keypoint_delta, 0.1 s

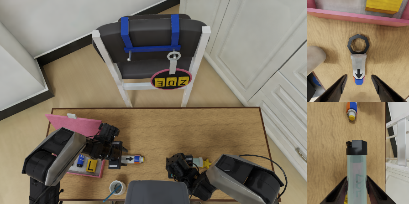R 104 889 124, -1 87 50, 0 -50 87, 32. L -141 917 148, 41 91 0, 1 0 100, 52. Camera 1276, -2 91 41, 100 2 0

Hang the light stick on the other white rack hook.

R500500500500492514500508486 L498509498500499504501499495
